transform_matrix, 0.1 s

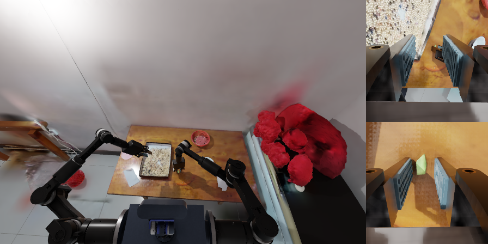R 448 -36 16, 0 1 -100, 27 -96 0, 24. L 475 186 268, 17 -49 -86, 29 -80 52, 29. Camera -46 -56 1266, 64 -1 -77, 1 -100 2
right matrix: 0.964 0.267 0.001 0.448 0.267 -0.964 0.005 -0.036 0.003 -0.005 -1.000 0.016; gripper: 0.024
left matrix: 0.940 0.292 0.175 0.475 0.340 -0.804 -0.488 0.186 -0.002 0.518 -0.855 0.268; gripper: 0.029

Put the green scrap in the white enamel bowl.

right gripper: 0.025
left matrix: 0.941 0.292 0.169 0.473 0.338 -0.803 -0.490 0.185 -0.008 0.519 -0.855 0.267; gripper: 0.030
